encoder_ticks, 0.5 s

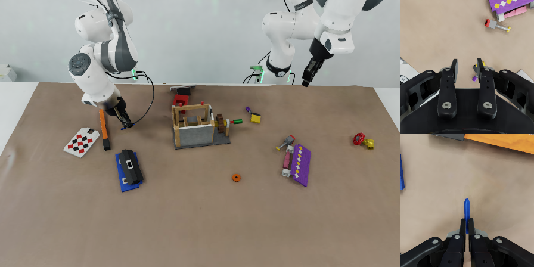R joints 39 -4 -29 -142 16 132 61, 424 -278 49, -13 20 -97, -87 -49 2, 6. L joints -12 -32 2 -136 1 105 -56, 386 370 252, 0 -1 -100, 76 -64 1, 33. Camera 1073 -34 853, -60 3 -80, 2 100 3
2490,2001,1723,436,2229,3544,2744,6,1911,1687,2075,500,2055,3244,1406,33

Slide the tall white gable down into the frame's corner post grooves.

2503,1989,1733,400,2261,3580,2755,0,1911,1687,2075,500,2055,3244,1406,33
